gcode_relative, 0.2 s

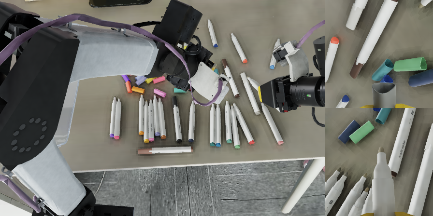R 298 -66 87, 47 58 -67, 55 -78 -29, 11. L 340 64 87, 40 -53 -75, -58 49 -65, 11. Camera -79 110 606, 52 8 -85, 8 -100 -4

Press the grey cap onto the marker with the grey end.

T1 G91 G1 X-4.9 Y12.1 Z0.8 A2.0 B1.9 C4.7 S0.0
T2 G91 G1 X-3.7 Y-4.7 Z-0.4 A-0.1 B-0.2 C-0.1 S0.0
